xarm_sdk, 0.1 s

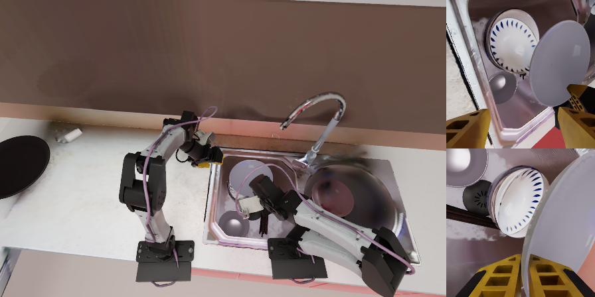R 182 -113 276, 53 15 -84, 77 32 55, 4. L 290 58 330, -9 -60 -79, -16 -78 61, 61. Camera -169 27 1145, 54 -1 -84, -2 -100 -1
right.set_servo_cartesian([181.8, -112.9, 276.4, 146.8, 3.3, 110.5])
right.set_gripper_position(40)
left.set_servo_cartesian([290.0, 58.3, 330.4, 142.7, -1.6, -10.6])
left.set_gripper_position(550)

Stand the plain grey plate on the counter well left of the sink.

right.set_servo_cartesian([197.7, -90.2, 287.7, 141.4, 0.7, 114.4])
right.set_gripper_position(0)
left.set_servo_cartesian([284.7, 37.8, 309.9, 140.3, 0.4, -10.6])
left.set_gripper_position(541)
